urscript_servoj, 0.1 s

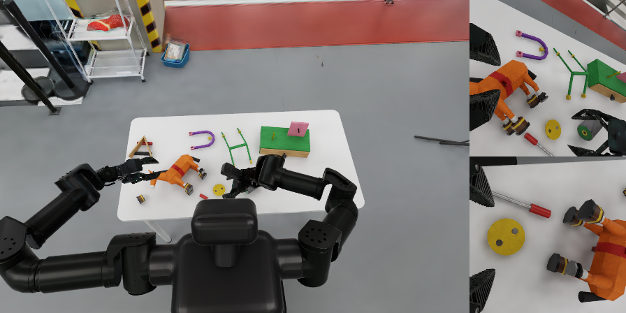R joints -57 -40 79 -111 -50 51 10, 392 16 56, 14 55 -82, 97 -25 0, 80. L joints -35 99 -52 -121 38 1 -30, 423 294 230, 45 -57 -69, -89 -26 -37, 33. Camera -96 -15 1280, 47 -2 -88, -3 -100 0
servoj([-0.9977, -0.7056, 1.3863, -1.9360, -0.8696, 0.8911, 0.1729]) # right
rq_move(40) # right
servoj([-0.6038, 1.7317, -0.9123, -2.1039, 0.6699, 0.0226, -0.5195]) # left
rq_move(166) # left

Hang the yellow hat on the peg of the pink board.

servoj([-0.9891, -0.6728, 1.4054, -1.8915, -0.8410, 0.8664, 0.1827]) # right
rq_move(164) # left
